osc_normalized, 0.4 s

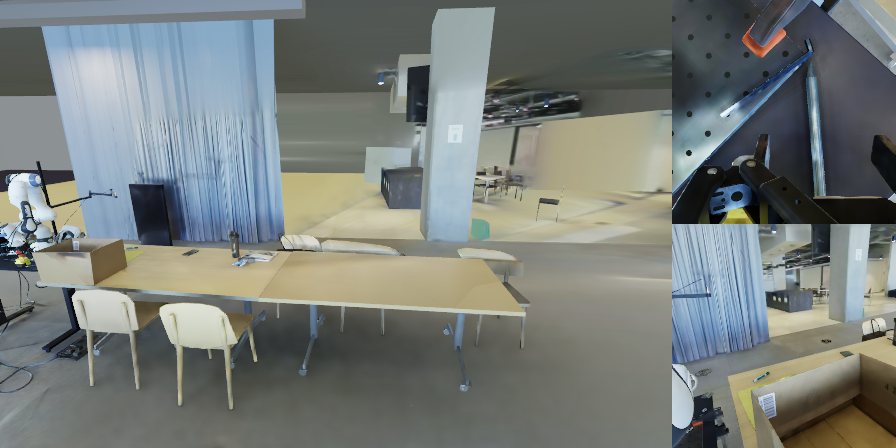R 116 -202 117, 17 33 -93, 72 -69 -11, 76. Camera 2949 -2300 1130, -14 95 -27, 99 14 0

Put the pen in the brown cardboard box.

[0.026, 0.024, -0.055, -0.049, -0.033, -0.018, 0.29]
